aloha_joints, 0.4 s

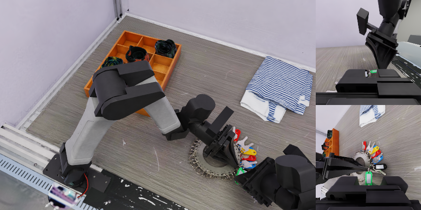R joints 40 45 21 -23 2 57, 158 -133 57, 54 41 -73, -13 -82 -56, 18. L joints -45 121 51 54 60 13, 211 -112 37, -28 -95 -14, -96 28 3, 4. Camera -126 -3 719, 53 22 -82, 40 -92 1
[-0.794, 2.116, 0.892, 0.938, 1.044, 0.220, 0.05, 0.694, 0.784, 0.371, -0.402, 0.029, 0.989, 0.24]

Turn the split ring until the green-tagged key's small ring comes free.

[-0.859, 1.966, 1.045, 0.211, 0.834, 0.600, 0.00, 0.644, 0.716, 0.271, -0.302, -0.031, 0.978, 0.00]
